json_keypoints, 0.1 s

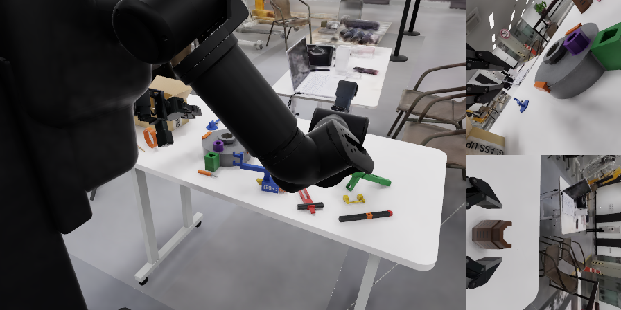R 619 -301 136, 87 9 -49, 10 -99 0, 76. L 477 167 134, 88 -19 -43, -9 83 -55, 23. Camera -345 -555 631, 70 48 -52, 56 -83 -1
{"right": {"points": [514.7, -312.0, 194.2, 613.8, -253.1, 135.7, 623.8, -349.0, 135.4]}, "left": {"points": [371.1, 189.3, 185.6, 475.1, 184.4, 122.3, 478.8, 148.9, 145.6]}}

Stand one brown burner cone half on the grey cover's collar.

{"right": {"points": [521.1, -314.5, 189.5, 620.2, -255.3, 130.7, 630.1, -352.3, 130.6]}, "left": {"points": [371.0, 189.3, 185.5, 475.1, 184.3, 122.3, 478.8, 149.1, 145.4]}}
